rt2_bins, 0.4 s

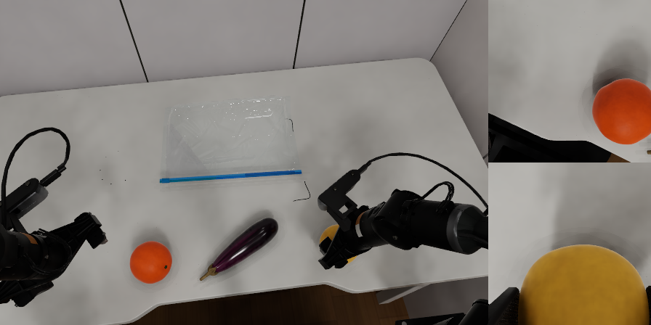R 197 -181 63, 18 11 -98, 55 -84 0, 71. L 189 285 168, 22 -7 -97, 53 -83 18, 99. Camera 4 30 751, 49 -6 -87, -12 -99 0

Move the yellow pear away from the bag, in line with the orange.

0 129 128 122 128 127 128 0 128 128 128 128 128 128 0
